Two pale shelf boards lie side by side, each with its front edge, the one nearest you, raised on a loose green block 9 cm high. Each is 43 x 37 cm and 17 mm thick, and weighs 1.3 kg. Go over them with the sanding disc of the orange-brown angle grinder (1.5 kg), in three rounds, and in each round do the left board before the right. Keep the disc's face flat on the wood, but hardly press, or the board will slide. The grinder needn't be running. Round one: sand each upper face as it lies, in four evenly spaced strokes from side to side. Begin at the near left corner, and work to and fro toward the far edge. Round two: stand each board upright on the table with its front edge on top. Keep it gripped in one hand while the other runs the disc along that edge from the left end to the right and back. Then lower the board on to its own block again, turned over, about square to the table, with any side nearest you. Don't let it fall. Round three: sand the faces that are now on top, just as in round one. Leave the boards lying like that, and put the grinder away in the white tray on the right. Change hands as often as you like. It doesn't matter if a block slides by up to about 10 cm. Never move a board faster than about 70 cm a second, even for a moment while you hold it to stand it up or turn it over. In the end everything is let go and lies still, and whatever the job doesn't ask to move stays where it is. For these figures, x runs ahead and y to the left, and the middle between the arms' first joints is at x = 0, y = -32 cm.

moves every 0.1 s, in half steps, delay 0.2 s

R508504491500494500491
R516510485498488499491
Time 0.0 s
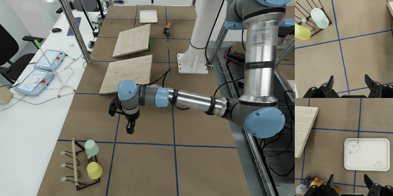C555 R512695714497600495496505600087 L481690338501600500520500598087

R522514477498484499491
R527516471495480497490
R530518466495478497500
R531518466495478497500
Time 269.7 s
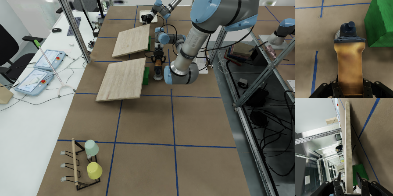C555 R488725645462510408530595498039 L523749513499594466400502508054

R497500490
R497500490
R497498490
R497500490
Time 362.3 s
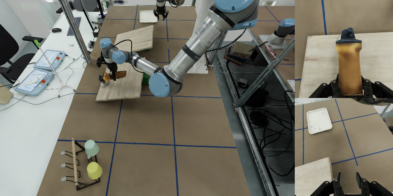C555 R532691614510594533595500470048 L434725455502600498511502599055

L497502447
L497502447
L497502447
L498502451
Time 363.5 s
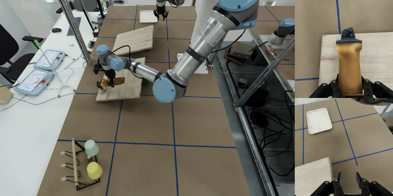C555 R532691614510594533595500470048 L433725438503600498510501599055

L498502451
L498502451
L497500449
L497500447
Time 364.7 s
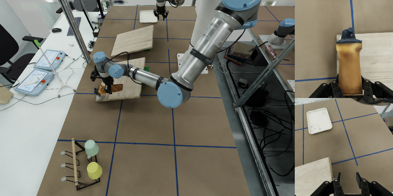C555 R532691614510594533595500470048 L431725423502600499511501599055

L487488498504498534490
L490490501505498536490
L490490503506498534490
L492490502505500530490
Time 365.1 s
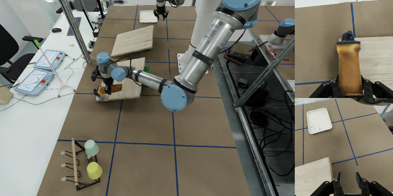C555 R532691614510594533595500470048 L429723422489599500510501599055

L492488502503500524490
L492486502503500518490
L492482502501500510490
L494480502500500506490
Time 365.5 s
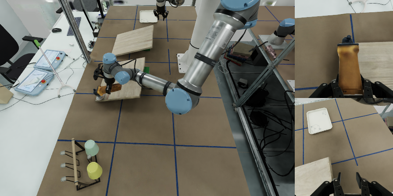C555 R532691614510594533595500470048 L428722422478597502510500600055

L494478502
L491476498
L491474497
L489472499
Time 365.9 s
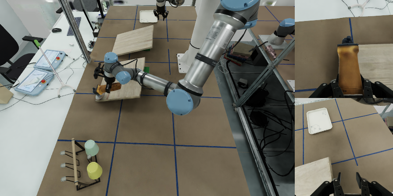C555 R532691614510594533595500470048 L427719422476597502510500600055

L490472501
L490472501
L496472501501500504490
L500472500502500506490
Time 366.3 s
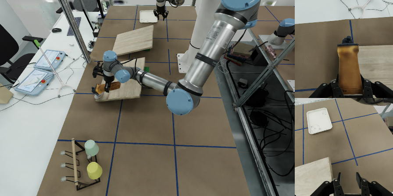C555 R532691614510594533595500470048 L426717422475597502510501600055

L508466500502500514490
L518462497502500520490
L522460496501500523490
L524460497501500525490
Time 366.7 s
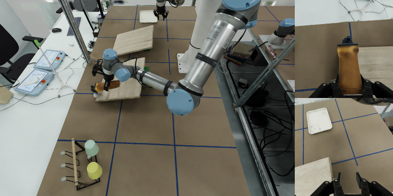C555 R532691614510594533595500470048 L426713422472596503510500600055

L521470500501500518490
L515480500502500514490
L510488499500500508490
L506496500
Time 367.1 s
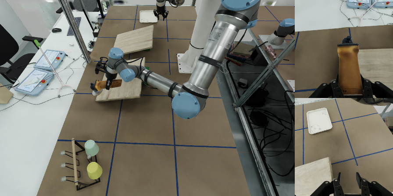C555 R532691614510594533595500470048 L429708422464593503510500600055

L504498499
hold
hold
hold
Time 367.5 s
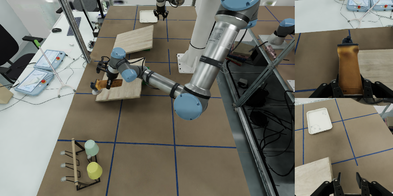C555 R532691614510594533595500470048 L429707422462592503510500600055

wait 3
L507494508502502499490
R500498500 L515488514502506499490
L521484523502508499490
L527480527502510501490
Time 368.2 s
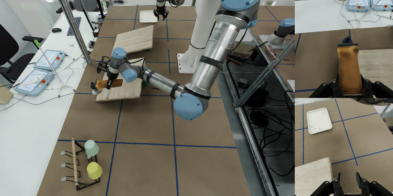C555 R532691614510594533595500470048 L430707422461592503510500599055

L523484522502508499490
L526482524502510501490
L526482525502510501490
L529480527502510501490
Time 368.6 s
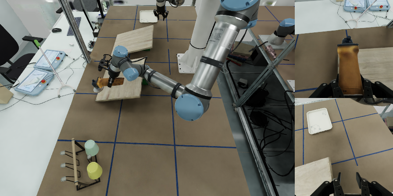C555 R532690614510594533595500470048 L432705425461592506514500599055

L530478531502512501490
R498498501 L531476533502512501490
L533476532502512501490
L533476532502512501490
